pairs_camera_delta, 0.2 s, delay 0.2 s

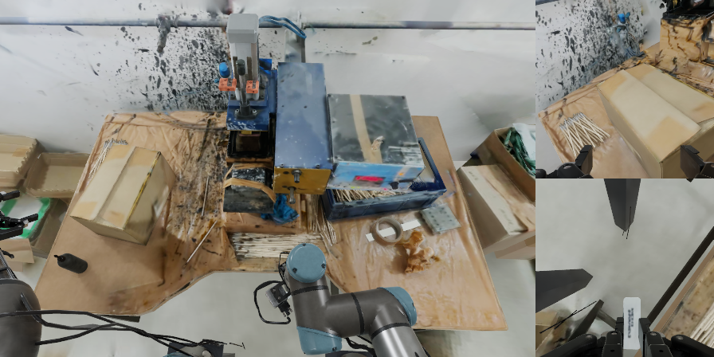R 77 318 836, 0 50 86, -55 -72 42, 18. L -659 72 808, 49 -27 83, 72 67 -20, 88. Camera 996, 0 -50 -87

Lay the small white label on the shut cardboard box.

R: position x=-173 y=-28 z=-21 rotation rx=+0.4 ry=-5.8 rz=-9.9 grip=-1 | L: position x=+0 y=+0 z=+0 rotation rx=+0.0 ry=+0.0 rz=+0.1
